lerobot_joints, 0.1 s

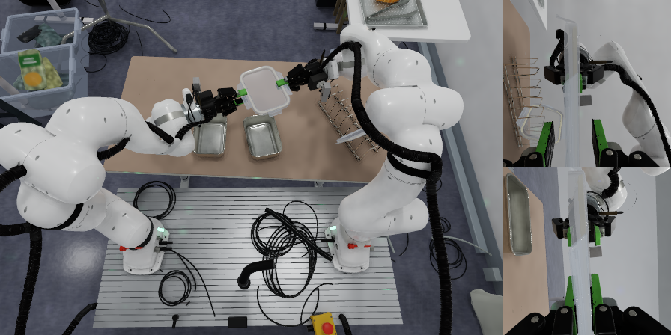R joints 1 23 2 -111 75 76 137, 492 -123 215, -38 93 -1, 0 1 100, 14. L joints -31 -9 2 -150 -136 121 66, 438 12 215, 38 -93 0, 1 0 100, 40. Camera -206 -5 1080, 39 -1 -92, -1 -100 1
{"right_j1.pos": 0.7, "right_j2.pos": 23.0, "right_j3.pos": 2.2, "right_j4.pos": -110.5, "right_j5.pos": 74.7, "right_j6.pos": 75.7, "right_j7.pos": 137.1, "right_grip.pos": 16, "left_j1.pos": -31.2, "left_j2.pos": -8.9, "left_j3.pos": 2.5, "left_j4.pos": -150.1, "left_j5.pos": -136.5, "left_j6.pos": 120.7, "left_j7.pos": 66.3, "left_grip.pos": 44}

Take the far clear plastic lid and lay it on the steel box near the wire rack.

{"right_j1.pos": 0.7, "right_j2.pos": 23.0, "right_j3.pos": 2.2, "right_j4.pos": -110.5, "right_j5.pos": 74.7, "right_j6.pos": 75.7, "right_j7.pos": 137.1, "right_grip.pos": 0, "left_j1.pos": -31.6, "left_j2.pos": -7.2, "left_j3.pos": 2.0, "left_j4.pos": -148.6, "left_j5.pos": -137.8, "left_j6.pos": 121.1, "left_j7.pos": 67.1, "left_grip.pos": 44}
